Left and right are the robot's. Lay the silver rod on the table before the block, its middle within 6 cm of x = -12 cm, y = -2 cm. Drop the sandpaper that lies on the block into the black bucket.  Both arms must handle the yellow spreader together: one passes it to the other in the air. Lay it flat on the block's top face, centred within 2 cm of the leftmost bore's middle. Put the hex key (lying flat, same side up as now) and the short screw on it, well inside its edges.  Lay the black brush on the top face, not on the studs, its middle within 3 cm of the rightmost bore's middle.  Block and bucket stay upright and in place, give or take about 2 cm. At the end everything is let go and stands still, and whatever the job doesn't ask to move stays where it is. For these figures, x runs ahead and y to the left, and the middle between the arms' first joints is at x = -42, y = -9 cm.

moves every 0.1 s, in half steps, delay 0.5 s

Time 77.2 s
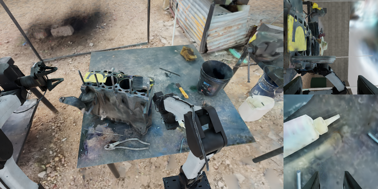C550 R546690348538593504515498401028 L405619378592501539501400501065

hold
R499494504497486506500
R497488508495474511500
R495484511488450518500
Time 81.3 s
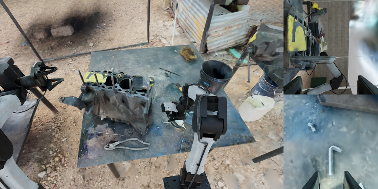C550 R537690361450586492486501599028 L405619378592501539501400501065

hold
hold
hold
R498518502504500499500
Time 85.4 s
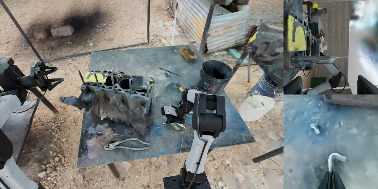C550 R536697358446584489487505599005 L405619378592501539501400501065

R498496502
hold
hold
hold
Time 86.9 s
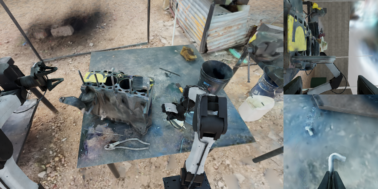C550 R536692361445584494487499599005 L405619378592501539501400501065

R478380600524530515500
R472376598524530515500
R460376598522530517500
R445384594518526518500
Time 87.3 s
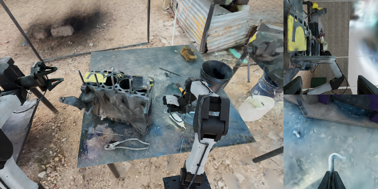C550 R537679371444583504490489599005 L405619378592501539501400501065

R424396582513524521500
R411412576507522523500
R389434559497518525500
R375442548493516527500
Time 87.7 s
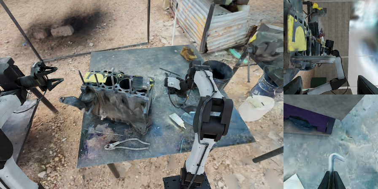C550 R536658389443577528505469595005 L405619378592501539501400501065

R359458534489514526500
R354470525485514524500
R346492514479514523500
R344508510477514523500
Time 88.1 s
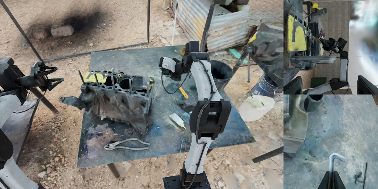C550 R525634402440565546517453587005 L405619378592501539501400501065

R343524504471514524500
R343532502469514524500
R342538498465512527500
R342542492463508529500
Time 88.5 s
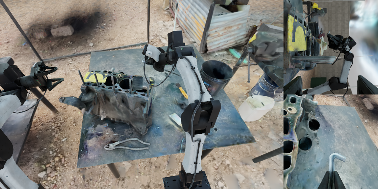C550 R502620405431554549524453585005 L405619378592501539501400501065

R351548487461506527500
R363550483459504525500
R385554482460504519500
R401556482464504515500
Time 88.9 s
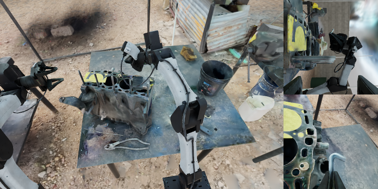C550 R475617403424547545529463588005 L405619378592501539501400501065

R428560485469502506500
R448562488474500499500
R467566492479498493500
R477570491482496488500
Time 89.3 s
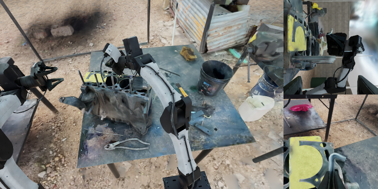C550 R452619399416541536531480593005 L405619378592501539501400501065

R479566491486496488500
R479560493489494489500
R479554493493494491500
R477550495495494493500
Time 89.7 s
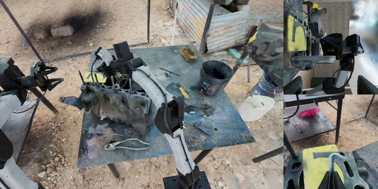C550 R443624395415542531530492595005 L405619378592501539501400501065

R479546495495496493500
R477546497495496493500
R478542499495496495500
R478540499495498495500
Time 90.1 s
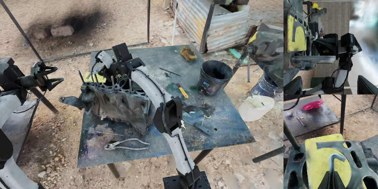C550 R443629394416548527529498596005 L405619378592501539501400501065

R478540499498498496517
R478538499498498496517
R482538498496498497509
R490536501495500495500
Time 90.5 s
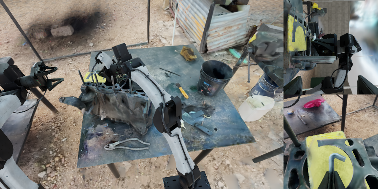C550 R443630393417549525528498596005 L405619378592501539501400501065

R497526504
R502512504
R502504502
hold
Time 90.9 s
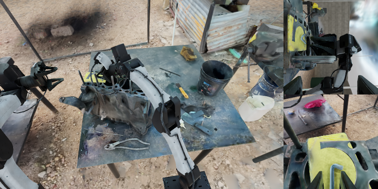C550 R441631393416549524527498596021 L405619378592501539501400501065

R502496502
R502496500
R502494500
R502494498
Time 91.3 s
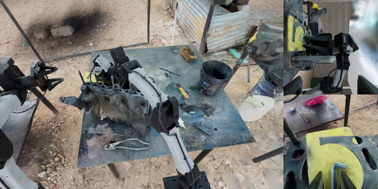C550 R440636393417551523526500597021 L405619378592501539501400501065

R502494498
R502494498
R502494498
R502494498
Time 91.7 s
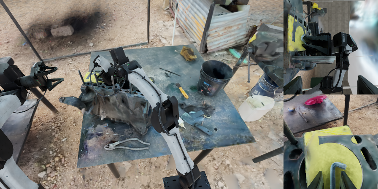C550 R440636393417551523527499596021 L405619378592501539501400501065

R502494498
R502494498
R502494498
R504488499500500502500
R504482501501500506500
R504474503503500508500
R507470505503502508500
R505466507503506510495
R505462509503510510495
R502464514501514508494
R498464516501518508494
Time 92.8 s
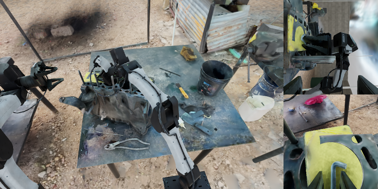C550 R440636393417551523527499596021 L405619378592501539501400501065

R492464519503518510495
R486464520503516510495
R490470515501512508500
R492478513501508508500
R492504513499506504500
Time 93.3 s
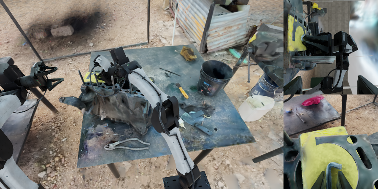C550 R440636395418551527530499595013 L405619378592501539501400501065

R493516511496504501500
R493520509
R493522509
R493524509
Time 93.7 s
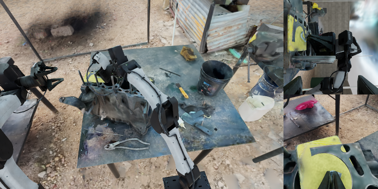C550 R439632396419549533536497593004 L405619378592501539501400501065

R493528509494502499500
R493522509
R493518509
R491512511
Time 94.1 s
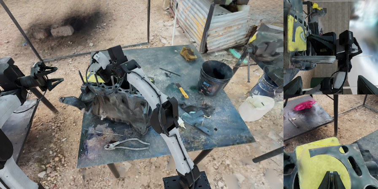C550 R439631396420549534538497593004 L405619378592501539501400501065

R491512511
R491512509
R491512509
R491512509
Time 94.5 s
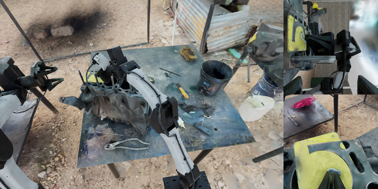C550 R439634396421551534538498592004 L405619378592501539501400501065

R493514509
R495512507
R496504502
R498504502
R498502500
hold
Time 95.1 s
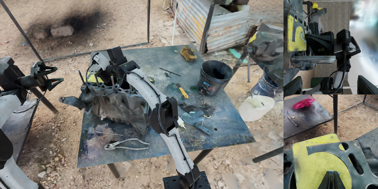C550 R439634397421550534539498592004 L405619378592501539501400501065

hold
hold
hold
R502490500502500502500
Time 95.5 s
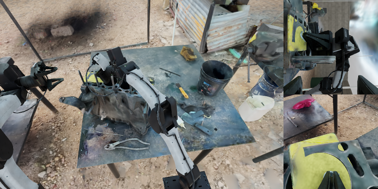C550 R438635397421550535539499592004 L405619378592501539501400501065

R504478499504500503500
R504476499
R504474501503502506500
R506454501507504509500
R508436501509504511500
R512430498511506511500
R514420496514506512500
R518420498512506515500
R524420497510508513500
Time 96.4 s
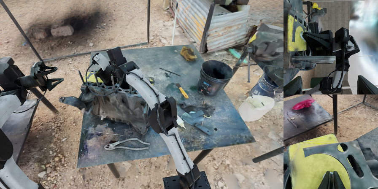C550 R438634398420549535539498592004 L405619378592501539501400501065

R546416496513504508500
R564410498517500504500
R598406496526492495500
R629406498533486488500
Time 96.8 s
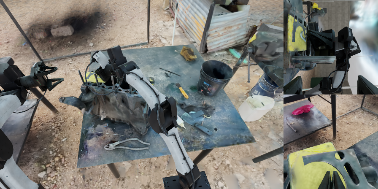C550 R437631399419545537540498591004 L405619378592501539501400501065

R656400488544478482507
R666398475550470480507
R668402454551466475509
R662410441553464475506
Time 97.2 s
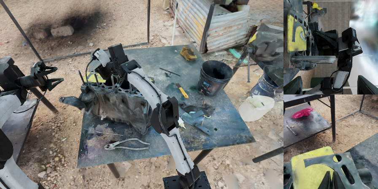C550 R440628399418544538541498591004 L405619378592501539501400501065

R653420432555466475508
R649428422555466475506
R646448411551468471508
R641468407548470468505
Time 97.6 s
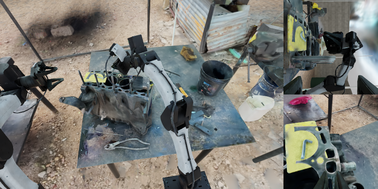C550 R465622400422551536533486593012 L405619378592501539501400501065

R625496403542470466500
R608514401538468465500
R586548398529464462500
R570574398523462461500
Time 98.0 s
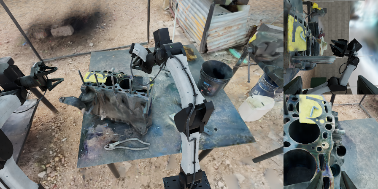C550 R491615392425557534517468593023 L405619378592501539501400501065

R553604407515460458500
R544622416509460459500
R536640431501462458500
R533648441497466458500
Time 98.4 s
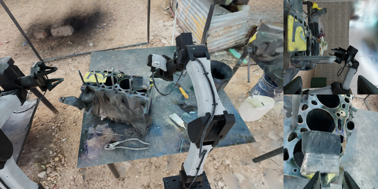C550 R511618377431565532500456590026 L405619378592501539501400501065

R528648452495472460500
R520644455493476463500
R517636460491482465500
R515634462486488466500
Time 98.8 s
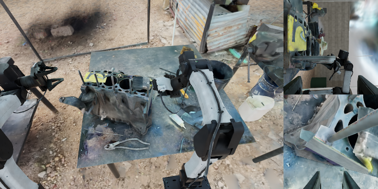C550 R518637363439577518475459588026 L405619378592501539501400501065

R516620466484494470500
R516608468484496472500
R517578472489498479500
R515560474492500485500
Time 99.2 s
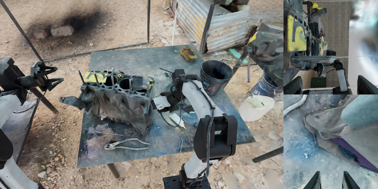C550 R520663357452587506457471585026 L405619378592501539501400501065

R513536478495500491500
R510520483497500492500
R508510487
R506506487
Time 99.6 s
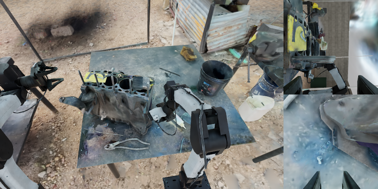C550 R521682353463593497450483585026 L405619378592501539501400501065

R506506487
R506506487
R507504489
R503500494
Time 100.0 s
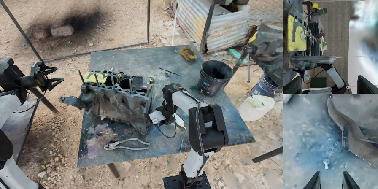C550 R521687352467594495449487585026 L405619378592501539501400501065

R502496498
R500492502
R500492502
R500492502
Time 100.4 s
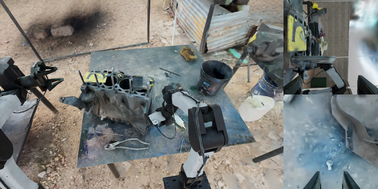C550 R522689350468595493449489585026 L405619378592501539501400501065

R500494502
hold
hold
hold
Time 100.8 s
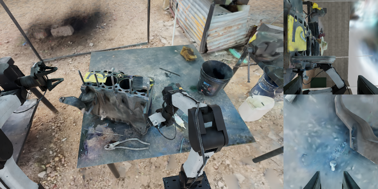C550 R522689350469595493449490585026 L405619378592501539501400501065

R497518506
R496536513504502501500
R495550507
R497556492492500499500
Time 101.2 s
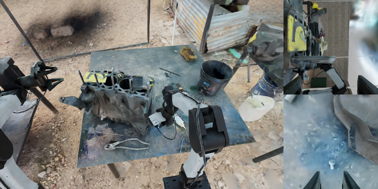C550 R522689350469595494449489585026 L405619378592501539501400501065

R498552486486500498500
R498548484486500498500
R498536488490500499500
R499526490492500499500
R499520490492500499500
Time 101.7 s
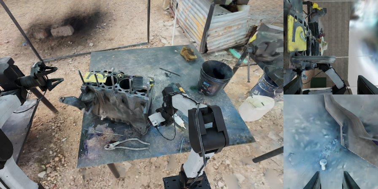C550 R522692353468595500449483584026 L405619378592501539501400501065

R499518492492500499500
R499518492492500499486
R499518492492500499486
R499514494494500501493
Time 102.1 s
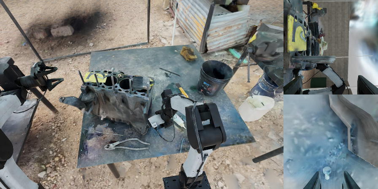C550 R522696352468595497449485585026 L405619378592501539501400501065

R499508496
R499504496
hold
R498500498500500500493
